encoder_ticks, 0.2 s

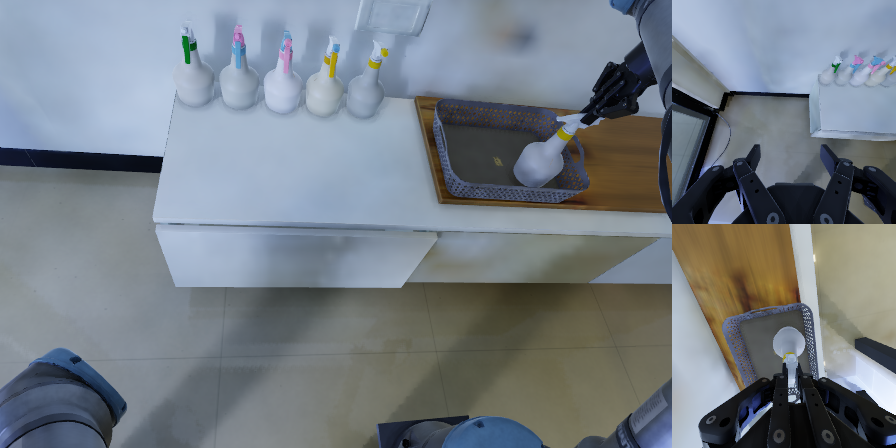R joints -116 -118 -68 -85 100 77, 576 -678 236, 4 16 -99, -97 23 0, 14. L joints -45 -53 -111 -85 72 40, 372 371 418, 48 2 -88, 3 -100 -1, 88. Camera 10 -20 734, 52 -20 -83, -10 -98 17
732,706,1271,1077,3190,2927,14,1539,1444,789,1084,2869,2504,88

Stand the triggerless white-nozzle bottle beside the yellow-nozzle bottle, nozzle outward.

734,707,1280,1068,3190,2928,0,1539,1444,789,1084,2869,2504,88
